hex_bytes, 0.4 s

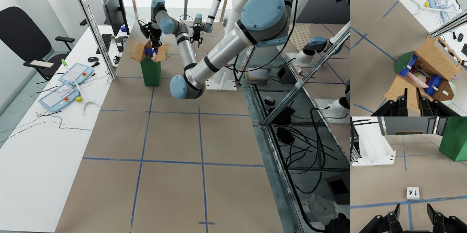R 223 929 1550, -11 64 -76, -99 0 14, 66. L -145 635 1048, -19 96 20, -56 -27 79, 24. Camera 996, 1 83 57, 100 -1 0

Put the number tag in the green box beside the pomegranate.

8008008008008008004117517B47A273F888B8FAB7
